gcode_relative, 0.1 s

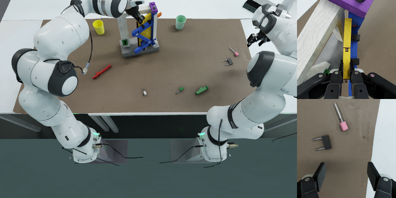R 505 -655 184, 10 1 -100, 8 -100 0, 69. L 579 49 304, 26 -28 -93, -73 -68 0, 13. Camera -226 3 1034, 40 0 -92, -1 -100 0

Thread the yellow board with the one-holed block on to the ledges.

T1 G91 G1 X0.0 Y0.0 Z0.0 A0.0 B0.0 C0.0 S68.9
T2 G91 G1 X-0.1 Y-0.4 Z0.1 A-0.3 B-0.3 C0.4 S0.2
